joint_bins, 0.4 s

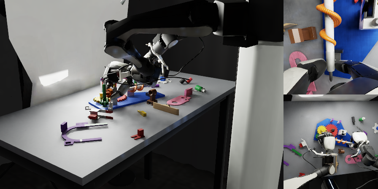R joints -18 -77 63 124 55 -157, 428 -80 61, -27 20 -94, 93 -20 -31, 13, tips -14 -91 78, -13 -52 83, -23 -74 14, -41 -74 7, -58 -73 -5. L joints 42 -86 59 117 78 -24, 469 143 64, 40 23 -89, 91 -16 37, 36, tips 12 -102 79, 13 -41 79, 18 -72 14, 35 -73 4, 53 -71 -3. Camera -527 1046 492, 64 -71 -31, -74 -67 0

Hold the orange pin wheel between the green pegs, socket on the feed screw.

128 127 128 127 132 129 0 128 128 128 128 128 128 128 128 128 128 128 128 128 128 128 128 128 128 128 129 128 126 128 127 128 128 128 128 128 128 128 128 128 128 128 128 128
